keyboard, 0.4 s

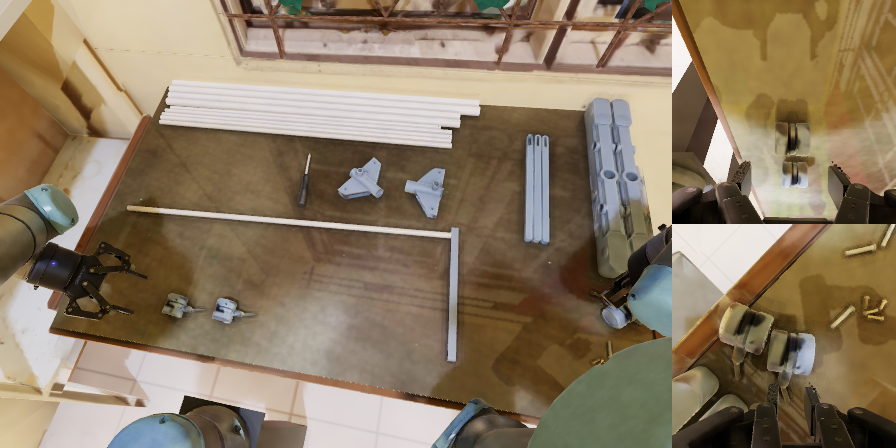R 435 752 213, 1 100 0, -83 0 -55, 24. L -460 721 227, 69 71 -15, 21 0 98, 65. Camera 811, -8 89 45, 100 9 0

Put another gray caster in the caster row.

L> a62 r57 s5 i3 j15
